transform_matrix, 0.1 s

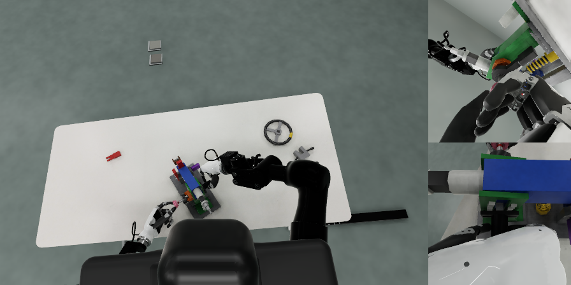R 349 -4 104, -50 41 -77, 84 46 -30, 21, tips -36 125 220, -31 162 204, -40 120 159, -60 125 150, -80 130 142. L 277 126 102, 60 -74 30, 67 26 -69, 31, tips 36 121 223, 31 168 207, 41 123 159, 61 128 151, 82 135 145. Camera 22 -29 1224, 41 -1 -91, -6 -100 -2
right matrix: -0.228 0.838 -0.496 0.349 0.791 0.457 0.408 -0.004 0.568 -0.299 -0.767 0.104; gripper: 0.021; thumb: -0.036 0.125 0.220; index: -0.031 0.162 0.204; middle: -0.040 0.120 0.159; ring: -0.060 0.125 0.150; little: -0.080 0.130 0.142
left matrix: -0.433 0.675 0.597 0.277 -0.613 0.265 -0.744 0.126 -0.660 -0.689 0.299 0.102; gripper: 0.031; thumb: 0.036 0.121 0.223; index: 0.031 0.168 0.207; middle: 0.041 0.123 0.159; ring: 0.061 0.128 0.151; little: 0.082 0.135 0.145

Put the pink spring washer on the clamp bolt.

right matrix: -0.229 0.837 -0.497 0.349 0.790 0.458 0.408 -0.004 0.569 -0.299 -0.766 0.104; gripper: 0.000
left matrix: -0.435 0.674 0.597 0.279 -0.613 0.264 -0.745 0.123 -0.659 -0.690 0.298 0.102; gripper: 0.000; thumb: 0.036 0.120 0.224
